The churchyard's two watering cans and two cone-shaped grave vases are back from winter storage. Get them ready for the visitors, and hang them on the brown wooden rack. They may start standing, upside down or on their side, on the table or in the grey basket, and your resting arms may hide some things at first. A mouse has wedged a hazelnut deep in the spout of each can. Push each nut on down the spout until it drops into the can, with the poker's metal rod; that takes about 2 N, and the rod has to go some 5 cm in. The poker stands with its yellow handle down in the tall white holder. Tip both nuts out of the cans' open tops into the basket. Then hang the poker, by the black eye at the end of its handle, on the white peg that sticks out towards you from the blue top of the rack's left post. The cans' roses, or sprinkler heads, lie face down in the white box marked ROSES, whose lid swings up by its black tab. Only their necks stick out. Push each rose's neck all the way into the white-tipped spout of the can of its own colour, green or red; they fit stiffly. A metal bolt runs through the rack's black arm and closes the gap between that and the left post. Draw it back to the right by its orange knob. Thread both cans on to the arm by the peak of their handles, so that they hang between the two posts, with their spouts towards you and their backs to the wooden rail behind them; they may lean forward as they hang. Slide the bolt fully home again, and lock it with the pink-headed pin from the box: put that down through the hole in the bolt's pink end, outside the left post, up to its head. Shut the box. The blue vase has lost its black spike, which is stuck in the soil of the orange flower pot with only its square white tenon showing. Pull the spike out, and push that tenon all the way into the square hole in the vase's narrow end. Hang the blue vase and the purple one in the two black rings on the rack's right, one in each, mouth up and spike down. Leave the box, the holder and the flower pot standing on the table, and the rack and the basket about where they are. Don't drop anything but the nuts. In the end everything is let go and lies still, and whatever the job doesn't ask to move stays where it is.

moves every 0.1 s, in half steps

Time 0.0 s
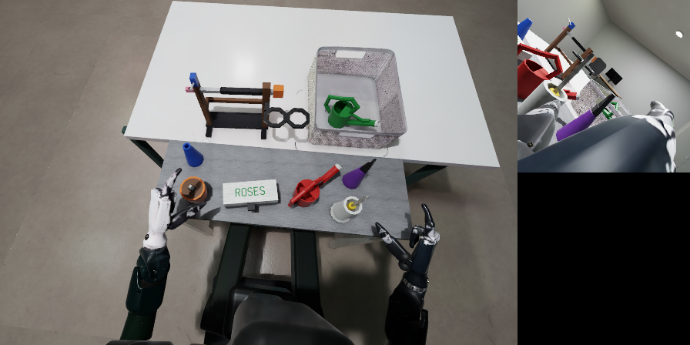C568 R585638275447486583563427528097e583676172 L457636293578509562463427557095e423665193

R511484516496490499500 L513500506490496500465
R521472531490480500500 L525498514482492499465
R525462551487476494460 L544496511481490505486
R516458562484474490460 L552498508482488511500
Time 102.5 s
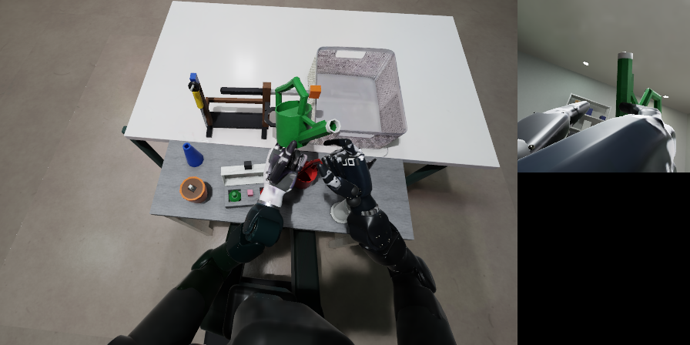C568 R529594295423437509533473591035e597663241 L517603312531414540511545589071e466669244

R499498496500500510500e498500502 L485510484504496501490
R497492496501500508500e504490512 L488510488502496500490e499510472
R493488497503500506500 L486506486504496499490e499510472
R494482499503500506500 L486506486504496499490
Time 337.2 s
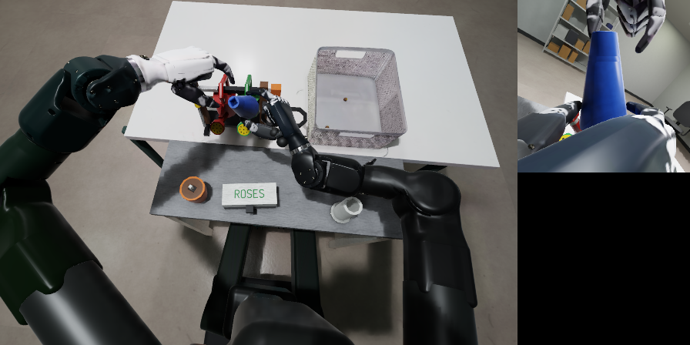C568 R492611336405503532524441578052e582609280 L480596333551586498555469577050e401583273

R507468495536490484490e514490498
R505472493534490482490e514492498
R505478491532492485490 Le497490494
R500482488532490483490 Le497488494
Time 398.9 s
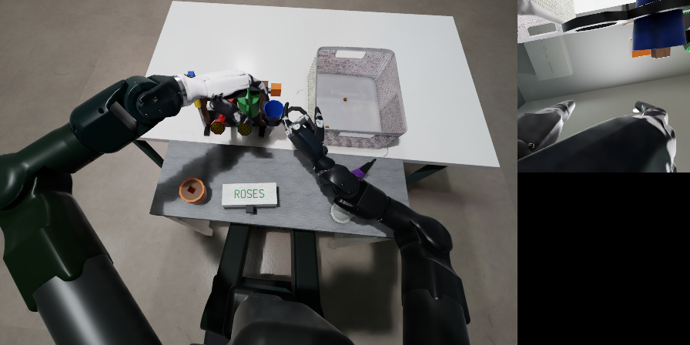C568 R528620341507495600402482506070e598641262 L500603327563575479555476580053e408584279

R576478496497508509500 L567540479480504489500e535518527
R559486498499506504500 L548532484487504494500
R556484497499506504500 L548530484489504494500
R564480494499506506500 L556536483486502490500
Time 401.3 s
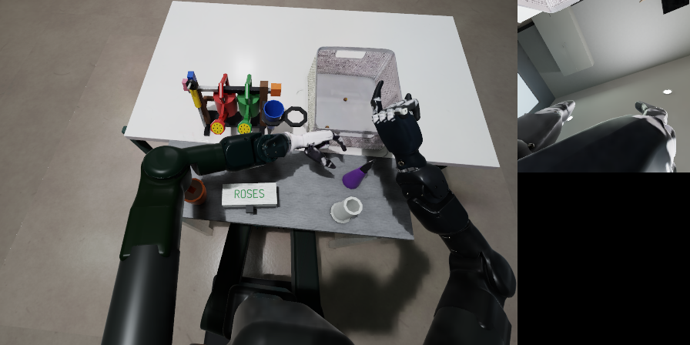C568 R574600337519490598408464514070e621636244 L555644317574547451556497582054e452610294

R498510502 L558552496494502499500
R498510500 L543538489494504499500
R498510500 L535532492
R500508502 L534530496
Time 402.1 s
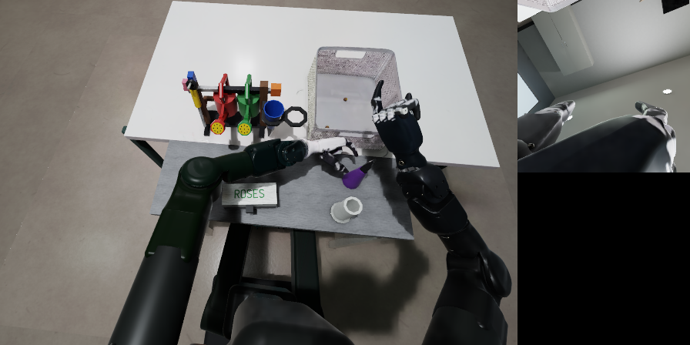C568 R574600337519490598408465514070e620638244 L567655318574545449557499582054e467618292

R498512500 L514512488
R498510500 L514512488
R500510502 L514512488
R500508502 L514512490498502500500
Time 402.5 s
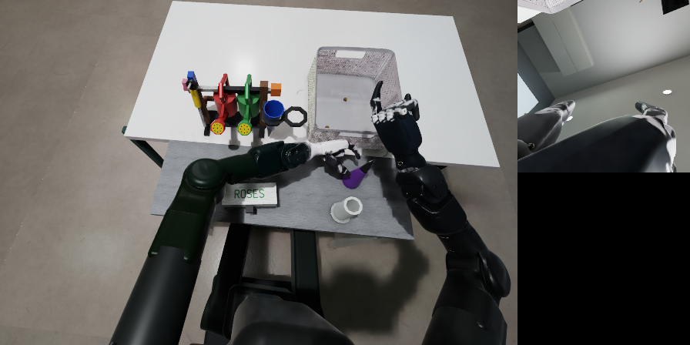C568 R574600337519491598408465514070e620638244 L570656316573545449558499582054e469619291

R500508500 L514512490
R500508500 L513510490
R500508502 L507508491
R500508502 L503504493
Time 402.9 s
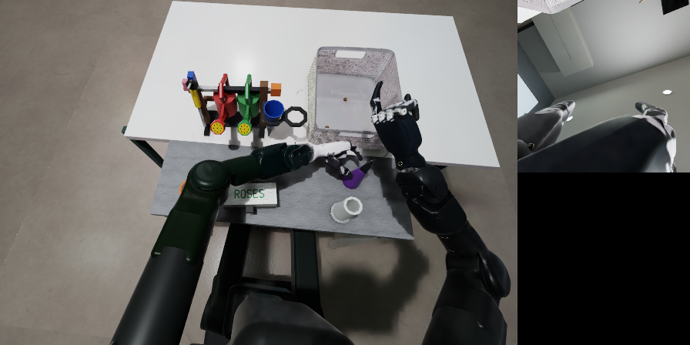C568 R574601337519491598408465514070e620638244 L571657316573545449558499582054e471620290

R500506502 L501504496
R500506502 L501504496
R500506500 L501504494
R498508500 L501504494
R500508502 L501504496
R500508502 L501504496
R500508502 L501504494
R500508502 L501502494
R500506500 L501502494
R498506500 L501504494
R500508502 L501504496
R500508502 L501504496
R500508502 L501504494
R500506500 L501504494
R500506500 L501504494
R500508502 L501504496
R500508502 L501504496
R500508502 L501504496
R500506502 L501504494
R500508502 L501502494
R498506500 L501502494
R498506500 L501504496
R500508502 L501504496
R500508502 L508510489
R500508502 L514514484
R500506500 L517516481
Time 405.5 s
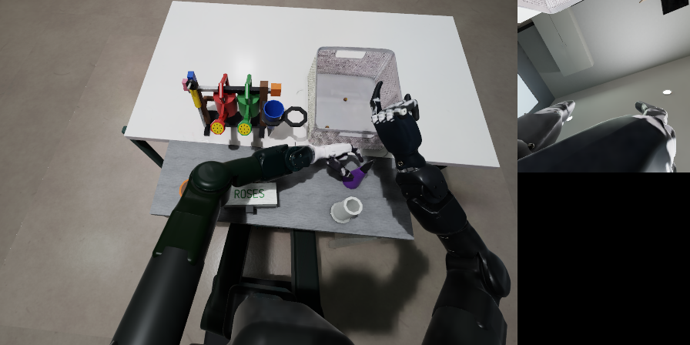C568 R574601337518491598407465514070e620638244 L572658314573545448558500581054e472620290

R498506500 L514514486
R500506502 L512512488
R500506502 L512512488
R500504500 L512512488
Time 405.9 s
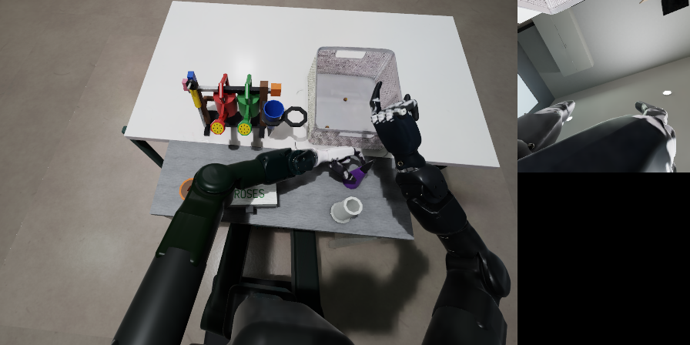C568 R574601337518491598407465514070e620638244 L575660312573544448558499581054e474622289

R500504500 L513512490
R500506500 L509508492500502500460
R500506502 L503506495500502500460
R500506502 L501504496500500500467
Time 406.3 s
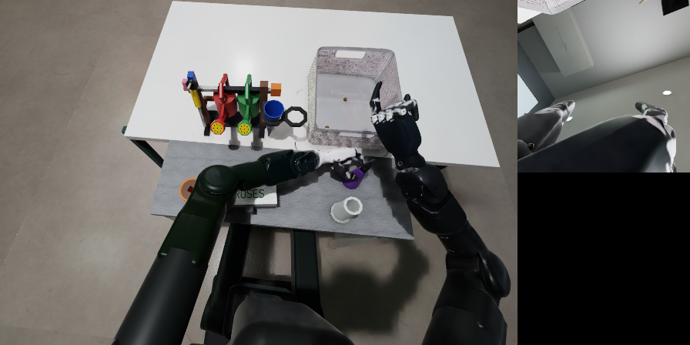C568 R574601337518491598407465514070e620638244 L576661312573545448558499581033e475622289

R500504500 L501504496500500500472
R500504500 L501504496500500500472
R500504502 L502502498500500500472
R500506502 L502504498
R500504500 L500502498
R500504500 L501502496
R500504500 L501504496
R500504502 L500504498
R500506502
R500504500
R500504500
R500504502
R500506502
R500504500
R500504500
R500504500
R500504502
R500506502
R500504500
R500504500
R500504500
R500504502
R500504502
R500504500
R500504500
R500506502
R500506502
R500504500
R499492472497490492506 L500472500
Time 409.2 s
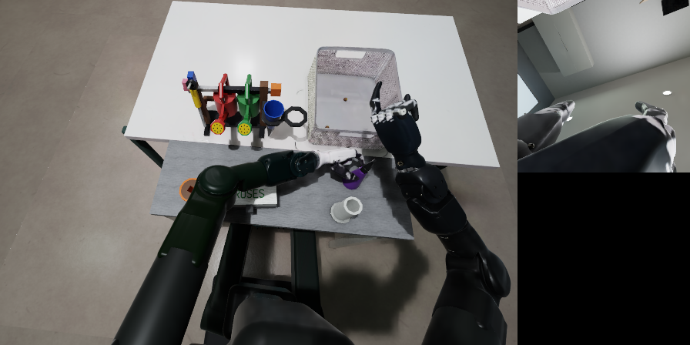C568 R573601336517491598407465513071e621637243 L576661311573544448558499581033e475622289

R499482445496482487506 L500442500
R509482456498488488505 L500446502
R507490456498490486500 L487432506499506494490
R493494444493482485500 L472426503496508490490
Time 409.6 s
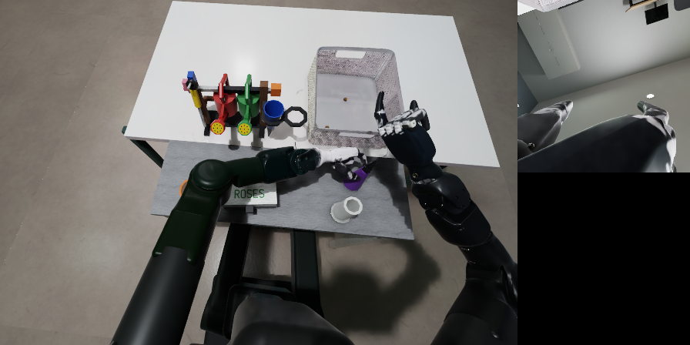C568 R572597327505492600404472502074e627632237 L574654309571544445561502579033e471618291

R487494435493478483500 L464418504496508488490
R490496439495482481500 L454420506494510487490
R484502440493482481500 L449424500491512485490
R480506438493480481500 L445426501491512485490
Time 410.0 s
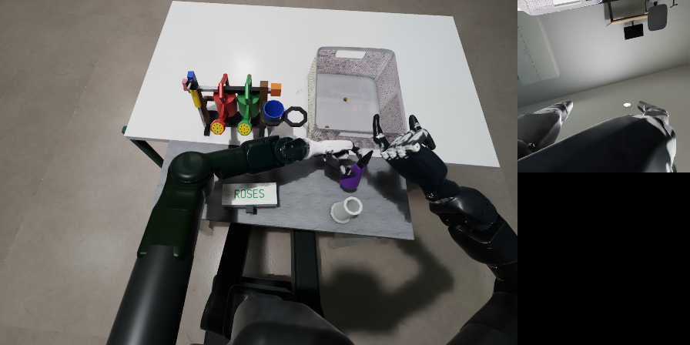C568 R567597315489496599402482488074e633626230 L565643308569535437567502574033e462614293

R492506461496488487500 L464448506494506489490
R486512466494488487500 L464448504494508489490e466496502
R472520456491484485500 L457438495492512487490
R465518445491480483500 L447430497491512483490
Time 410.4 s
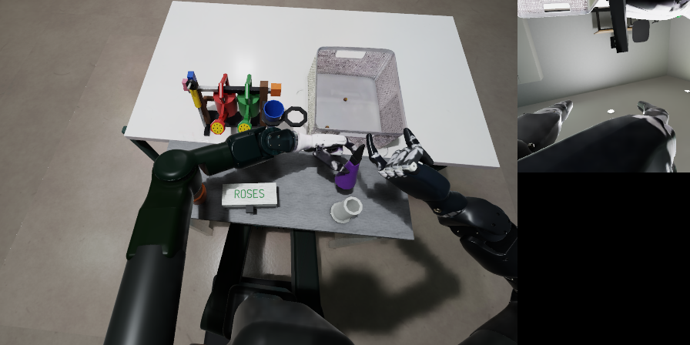C568 R564598308480499598403489480074e636622227 L559635307566529431572502569033e456613294

R480514465494488489500 L463450506494506489490
R476518467494488489500e511470490 L464452504494506489490
R461528460490482486500e509468494 L457442495491512485490
R451526449489478484500 L446430495491514483490
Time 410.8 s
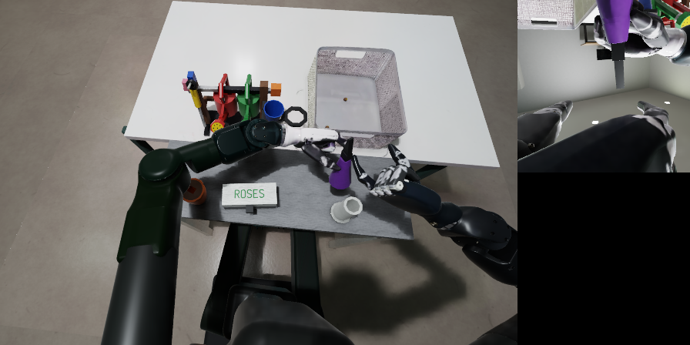C568 R557603300469507595405495469074e638617225 L551627305562520424577501564033e449612294

R472512468496488488500 L464450504496506488490
R469520473494488489500 L466452502496506490490
R458532466490486487500 L458442493492512487490
R449536460490482486500e497474521 L450434494491512485490e470504493
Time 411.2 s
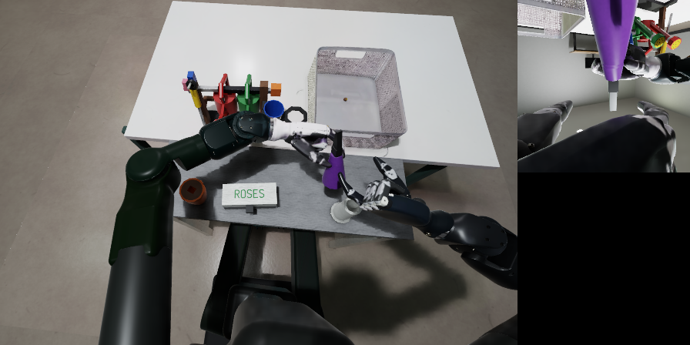C568 R551607294461514591408501461074e638615226 L543620304558512419581501558033e444610293

R463524472492486491500e499472516 L464452504496506488490e479508493
R469516483497490492500 L468460503494504489490
R470510489497492494500 L469460497494506491490
R467514487495492495500 L469458499496506490490
